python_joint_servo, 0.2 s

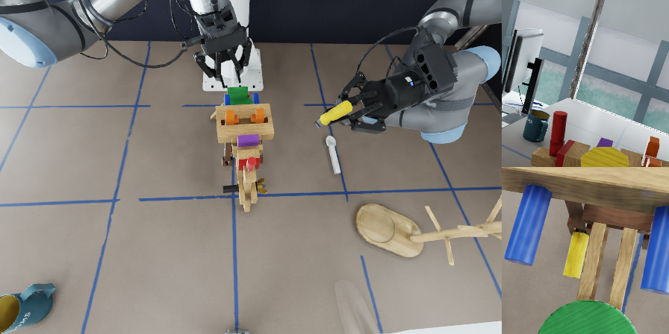R joints 27 -41 115 -111 104 59, 362 -3 285, 10 17 -98, 26 -96 -14, 42. L joints -54 -115 -80 -205 -119 -50, 540 209 358, 24 -95 -20, -91 -29 28, 22. Camera 807 5 703, -41 7 -91, 6 100 5
right.servo_j([0.466, -0.724, 2.004, -1.929, 1.821, 1.035])
right.gripper.move(0.042)
left.servo_j([-0.943, -2.008, -1.388, -3.579, -2.081, -0.878])
left.gripper.move(0.022)

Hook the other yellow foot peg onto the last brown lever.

left.servo_j([-0.938, -2.010, -1.386, -3.589, -2.079, -0.890])
left.gripper.move(0.000)
